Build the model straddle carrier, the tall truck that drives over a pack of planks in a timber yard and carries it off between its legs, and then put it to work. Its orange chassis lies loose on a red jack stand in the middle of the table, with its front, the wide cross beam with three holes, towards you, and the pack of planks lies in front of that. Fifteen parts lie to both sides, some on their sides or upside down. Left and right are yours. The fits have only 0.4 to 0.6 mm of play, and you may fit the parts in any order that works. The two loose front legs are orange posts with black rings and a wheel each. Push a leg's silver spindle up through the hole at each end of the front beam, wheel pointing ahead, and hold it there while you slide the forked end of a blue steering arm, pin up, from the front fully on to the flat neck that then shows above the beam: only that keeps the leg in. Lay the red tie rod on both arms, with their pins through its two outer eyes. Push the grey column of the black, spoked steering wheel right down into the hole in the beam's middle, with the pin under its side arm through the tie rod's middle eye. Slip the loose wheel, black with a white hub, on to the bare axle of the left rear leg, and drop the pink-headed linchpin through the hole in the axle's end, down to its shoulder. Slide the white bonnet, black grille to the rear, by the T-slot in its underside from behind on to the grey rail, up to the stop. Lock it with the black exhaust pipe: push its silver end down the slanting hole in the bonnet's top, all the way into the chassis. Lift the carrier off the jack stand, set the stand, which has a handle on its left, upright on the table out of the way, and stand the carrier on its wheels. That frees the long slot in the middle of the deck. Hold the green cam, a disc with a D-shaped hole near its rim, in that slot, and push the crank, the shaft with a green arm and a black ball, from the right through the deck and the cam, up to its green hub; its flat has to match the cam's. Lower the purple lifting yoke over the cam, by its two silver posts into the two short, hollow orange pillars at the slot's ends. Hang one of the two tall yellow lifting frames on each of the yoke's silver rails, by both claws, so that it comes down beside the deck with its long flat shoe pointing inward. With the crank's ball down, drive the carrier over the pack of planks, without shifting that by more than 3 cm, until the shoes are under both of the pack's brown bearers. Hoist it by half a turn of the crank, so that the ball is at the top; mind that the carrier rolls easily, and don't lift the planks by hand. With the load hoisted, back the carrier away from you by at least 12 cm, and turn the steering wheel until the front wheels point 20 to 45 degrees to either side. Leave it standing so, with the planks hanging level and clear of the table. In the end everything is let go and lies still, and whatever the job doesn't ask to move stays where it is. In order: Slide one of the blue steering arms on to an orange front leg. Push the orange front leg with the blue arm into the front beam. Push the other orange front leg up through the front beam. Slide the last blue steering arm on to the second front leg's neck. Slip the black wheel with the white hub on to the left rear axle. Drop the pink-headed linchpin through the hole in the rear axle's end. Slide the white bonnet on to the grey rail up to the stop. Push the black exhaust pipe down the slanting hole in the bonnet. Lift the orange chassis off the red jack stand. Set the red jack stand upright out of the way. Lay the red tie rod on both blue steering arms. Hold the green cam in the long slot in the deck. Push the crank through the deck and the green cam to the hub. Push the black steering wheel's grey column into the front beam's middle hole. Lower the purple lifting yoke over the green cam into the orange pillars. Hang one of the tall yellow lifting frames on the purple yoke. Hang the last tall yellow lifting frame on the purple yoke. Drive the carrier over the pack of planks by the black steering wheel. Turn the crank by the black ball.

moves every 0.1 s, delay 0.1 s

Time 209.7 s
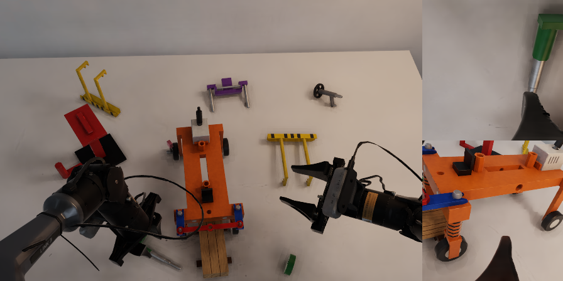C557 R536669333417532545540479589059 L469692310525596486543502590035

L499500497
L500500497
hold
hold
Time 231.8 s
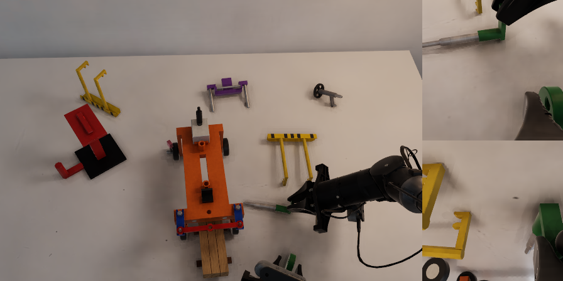C557 R542695333438578512482500402014 L536691301537549579591500458033

hold
hold
hold
hold
hold
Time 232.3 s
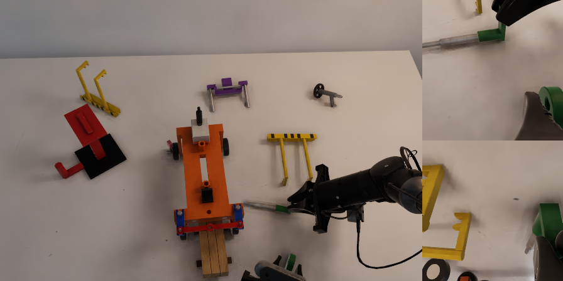C557 R542696333438577512481501402014 L536691301537549579591500458033

hold
hold
R499500500499499500520 L497490501498501498500
R500500500499499500520 L494480501497502496500
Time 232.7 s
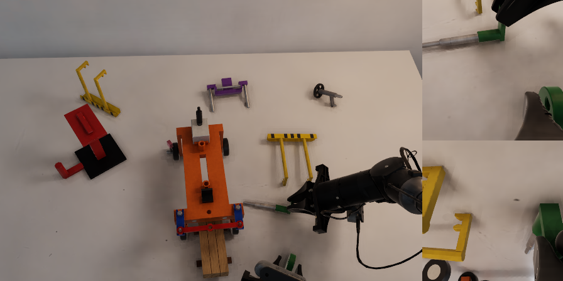C557 R542696333438577513481501402015 L536691301537549579591500458033

R504494499500500500515 L487468503495503493500
R508488498 L484460504493504490500
R510485497 L484463505493504491500
R514480496502501499500 L479467505491504491500
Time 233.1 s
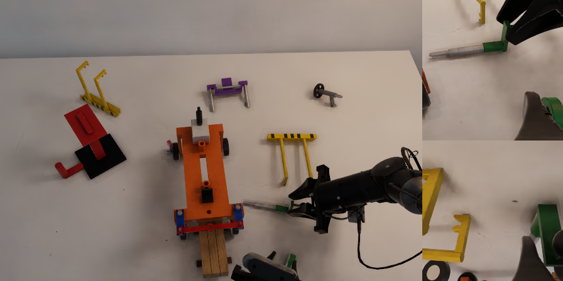C557 R543695332438577512481500402032 L532683302542550576589491456033

R515477495504503499500 L475469504490504490500
R516477493504505499500 L472470504490505490500
R513482480502506500520 L469473504489504489500
R509487468501507500520 L466476504488504489500
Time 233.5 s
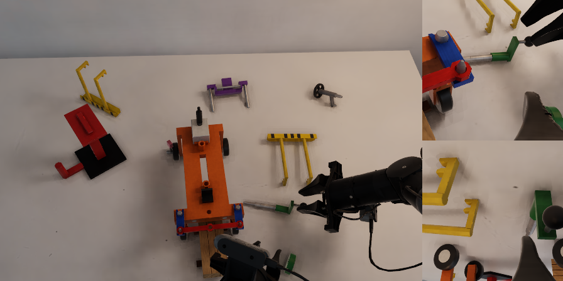C557 R547689331439577518478505403037 L523673303550553569586477455033

R507490464500507500511 L466479503488503489500
R502496463499507501515 L467482502489503489500
R498500463499508502514 L467485502489503489500
R496504461498508503507 L466487502489502489500
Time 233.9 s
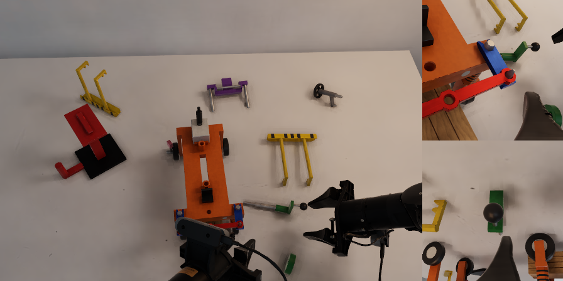C557 R548687319440577520472504404062 L511667305557554562582462458033

R497502473499506502500 L477490500492502492500
R498505474498505502500 L477488499493502491500
R498508471498505501500 L473486500493501490500
R497512464498506501500 L467484501492501487500
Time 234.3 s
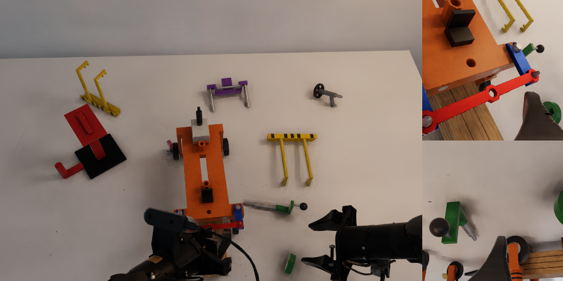C557 R546689307439576521466499406065 L501664307561554558579451462033

R498509475499504501500 L478487499494501490500
R499504489 L478484499497502491500
L474481500498501490500
R501498502 L470481501498500490500
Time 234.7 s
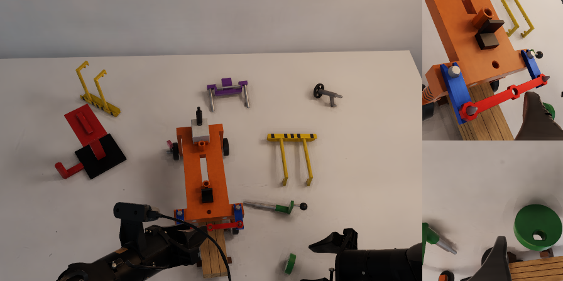C557 R546692299439576521463496407065 L491661308565551556574441467033

R501498501 L468480501500500490500
R501498501 L466480502501499491500
L471482501502500492500
L472482503503499493500
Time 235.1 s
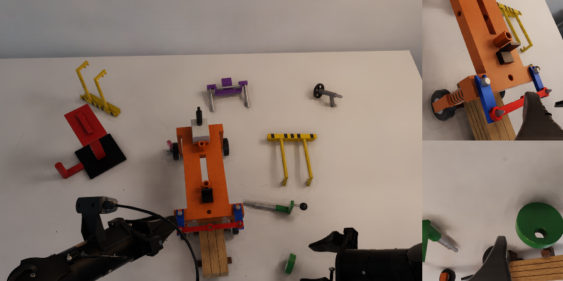C557 R546691300439576522463497407065 L479656311567546558569434472033

L470483505503498493500
L471483506503497493500
L476485505503497493500
L481486504504498494500
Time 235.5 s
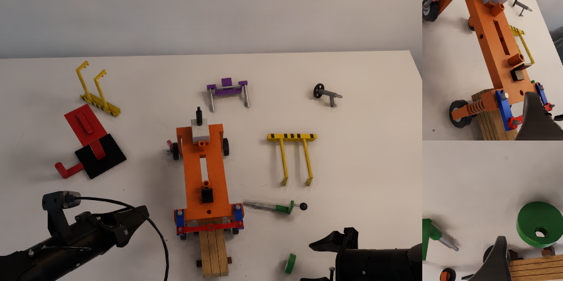C557 R546691300439576523463497407065 L467653314566541563567430476033

L485487504503498494500
L488487504503499495500
L491489504502499495500
L494489504503500495500
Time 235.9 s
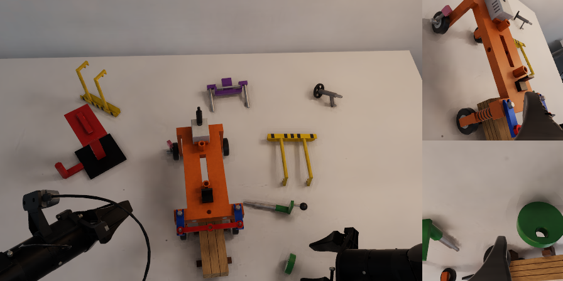C557 R546691300439576523462497407065 L461651315565538566565428477033

L495489504503500496500
L495489505503500496500
L494489505503499496500
L495489505503499496500
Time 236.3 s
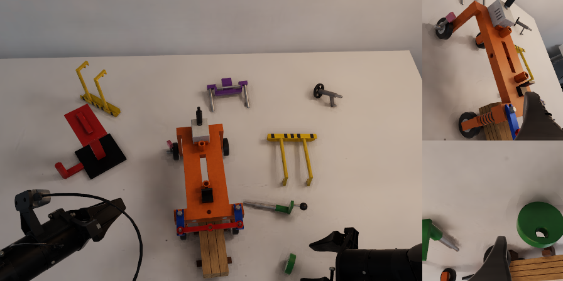C557 R546691300439576523462497407065 L459651316564536568565427478033

L497489504503500496500
L500490503502501497500
L502490502503502497500
L502490502503502497500
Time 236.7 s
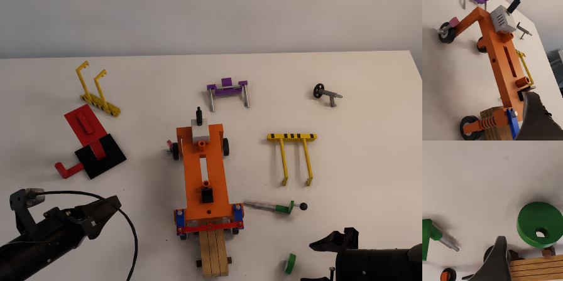C557 R546691300439576523462497407065 L457650316563535569564426479033

L502491501502502497500
L502491501502501497500
L502492501
L501495501
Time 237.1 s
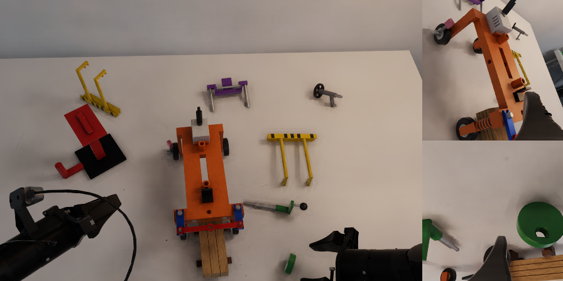C557 R546691300439576523462497407065 L458649316565534568563425478033

L500497501
L500499500
hold
hold
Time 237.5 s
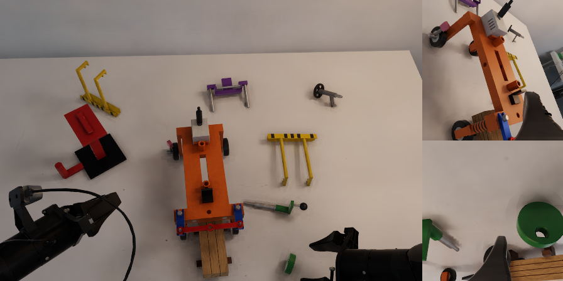C557 R546691300439576523462497407065 L458648317565532568562425477033

hold
R500500500497501501500
R499499501494502503500
R499499501490502505500
R498499502487502506500
R498499502490501505500
R498499501494500503500
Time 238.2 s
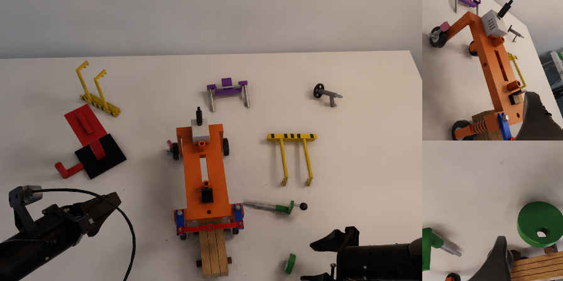C557 R546691300437575518459488409065 L458648317565532568562425477033

R498499500497500501500
hold
hold
hold
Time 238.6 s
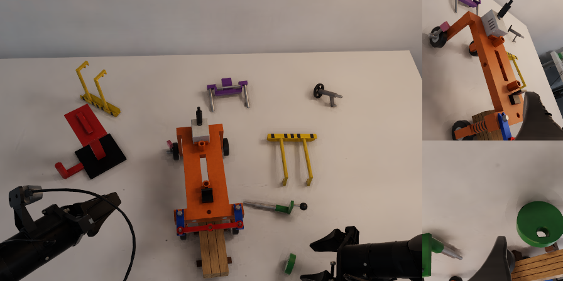C557 R546691300436575517458484411065 L458648317565532568562425477033

hold
hold
hold
hold
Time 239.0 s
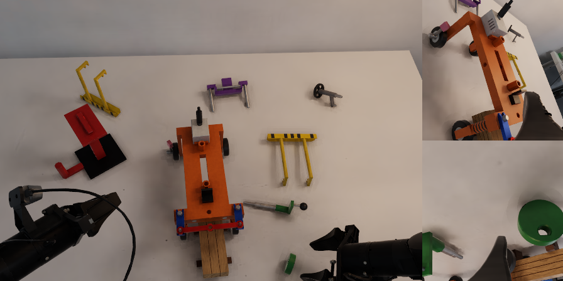C557 R546691301436575516459484410065 L458648317565532568562425477033

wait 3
R494507501499500501500
R488513502498501501500
R490512503
R491512505
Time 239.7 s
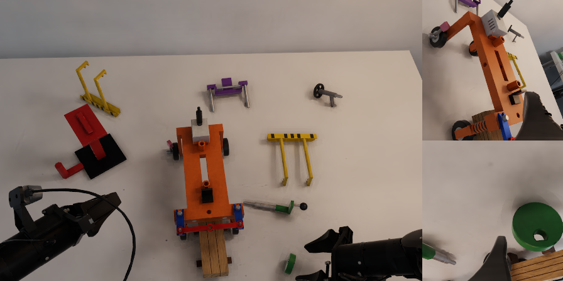C557 R543693300435575513460481410065 L458648317565532568562425477033

R492513503500502500500
R492514502
R495510501
R497509501
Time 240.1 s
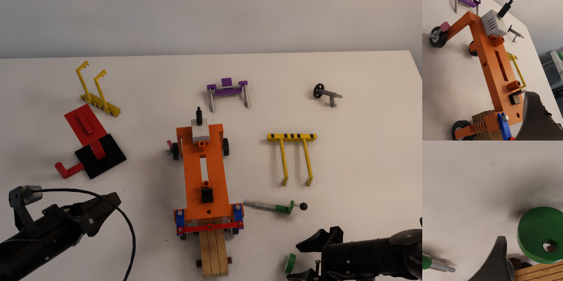C557 R540696302434574513459480411065 L458648317565532568562425477033

R497509501
R497510500
R497509500
R498508500
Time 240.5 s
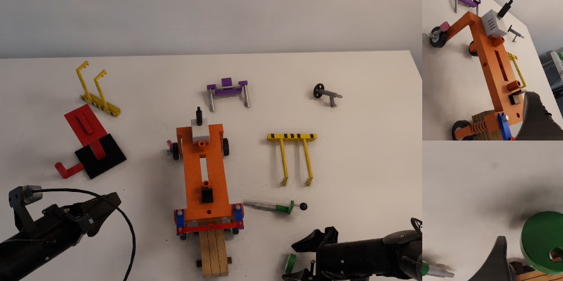C557 R538698302434574514459480411065 L458648317565532568562425477033

R498508500
R499506499500501500491
R501505499500501500491
R502504498500501499495
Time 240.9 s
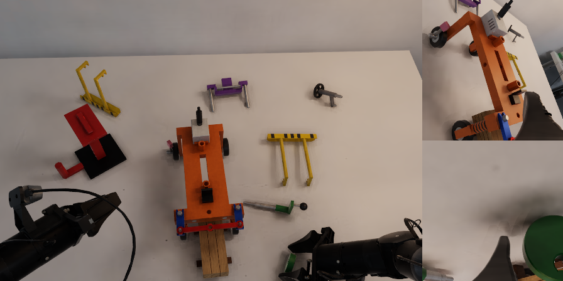C557 R537699303434574514459480411059 L458648317565532568562425477033

R502503498
R502503498
R502503498
R502502499500501499493
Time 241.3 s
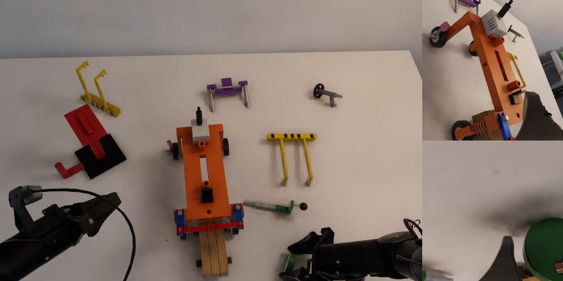C557 R537700302434574514459480411057 L458648317565532568562425477033

R501501499500501500493
hold
hold
hold
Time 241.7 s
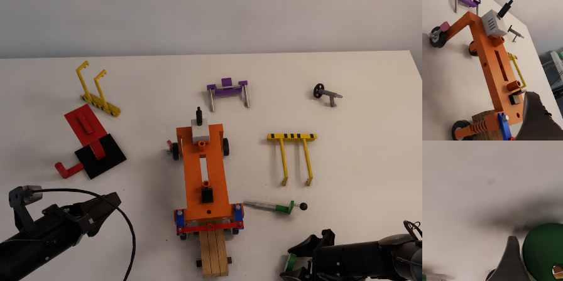C557 R537700302434574514458480411050 L458648317565532568562425477033

hold
R500500500500500500460
R500500500500500500460
R500500500500500500460
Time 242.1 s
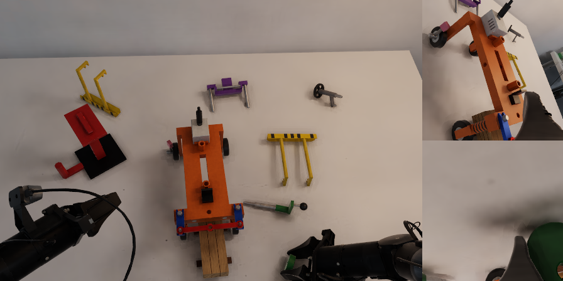C557 R537700302434574514458480411041 L458648317565532568562425477033

R500500500500500500460
R500500500500500500460
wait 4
R500493500 L510493500500503499500
R500486499 L520486500500507497500
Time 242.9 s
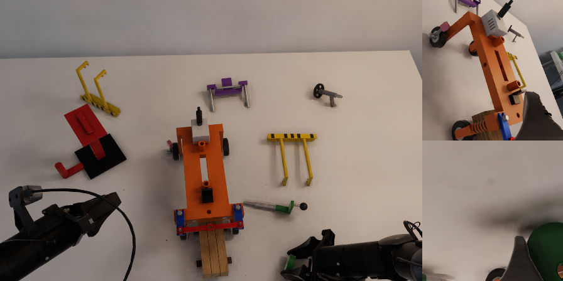C557 R537700302434574514458480411041 L458647317566532568562425477033

R499483500502498500490 L530478500500510496500
R498482501504496500490 L534473500500511495500
R498483503506495500490 L532474501500509495500
R497484504509493500490 L532474500499509495500
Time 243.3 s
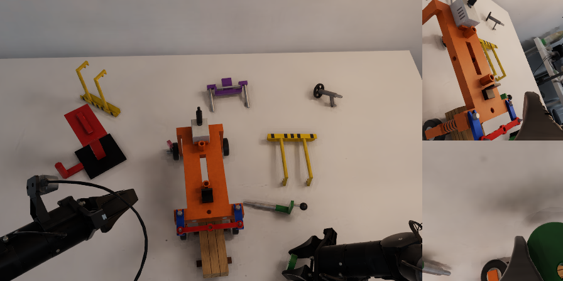C557 R537697301435575515460482410041 L467642316574530560555422470033

R496484504511491500490 L533473498499509495500
R496484504512490500490 L533472497498510495500
R495484504514489499490 L534472497497510494495
R495484504515488499490 L535472497496510494495
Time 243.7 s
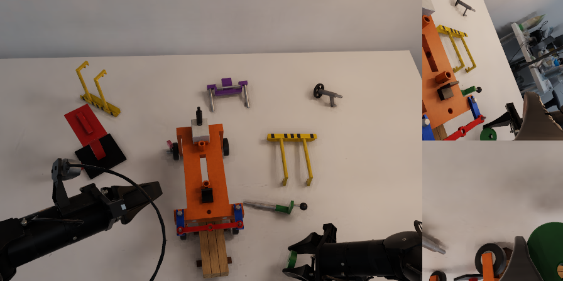C557 R537693302434573517466491406041 L478634315583526550546418466032

R496485504515488499490 L534474497496510495500
R496485504515488499490 L534473498495510495500
R495484505515488499490 L535473498493510496500
R495484505514488499490 L534475498493510496500
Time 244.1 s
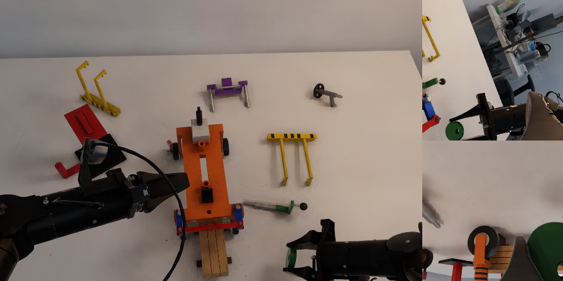C557 R536690303433572520477506403041 L490625314590522537536414465029

R495482505516487498490 L522484498495506498500
R495481505519485498490 L511492499498503499500
R495481504521484497490 L504497499
R495481504521483497490 L502498500
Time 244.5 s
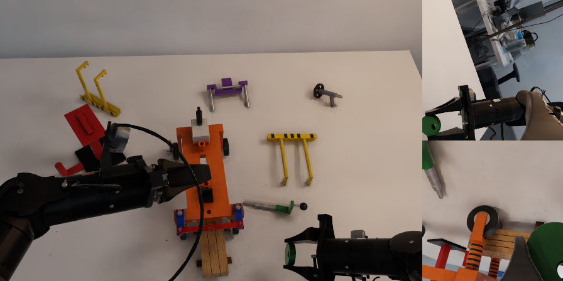C557 R535686304432570523490522403041 L497621314593522530531411468029

R494480505521484496490 L502497500
R494480505521484496490 L502497500
R494480505522484496490 L501497499
R495481505522484496490
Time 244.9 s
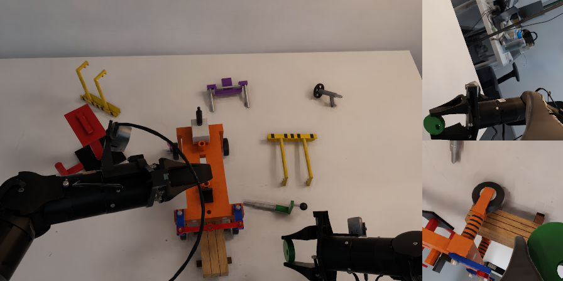C557 R534682304431567526507542409041 L497621314593521530531411467029

R495481505522484496490
R494480506521484496490
R494479506522484496490
R494479506522484496490
